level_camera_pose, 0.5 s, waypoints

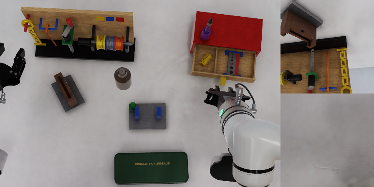R 180 845 234, 7 85 52, -99 -1 13, 22. L -254 743 283, 23 46 86, -97 0 26, 35. Camera 916, 0 96 26, 100 0 0
R545711308507585552401499513022 L436686321523546586403500526035

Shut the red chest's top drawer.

R547716321507585552401499514034 L436686321523546586403500526036
